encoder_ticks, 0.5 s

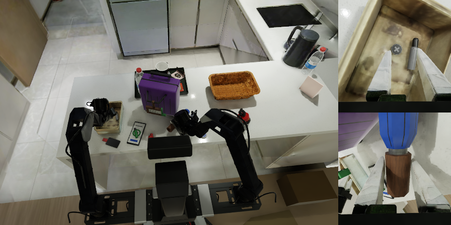R joints 39 126 -53 -26 -7 88, 386 -47 64, 58 34 -74, -58 -47 -67, 35. L joints -3 127 -64 -17 5 -27, 491 324 73, 65 4 -76, 35 -90 24, 36. Camera -155 9 1018, 55 -3 -83, -9 -100 -2
2489,3482,1442,1749,1967,3047,35,2012,3496,1320,1860,2104,1743,36

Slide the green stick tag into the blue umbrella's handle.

2489,3482,1442,1749,1967,3047,0,1802,3340,1551,1799,2291,1719,36
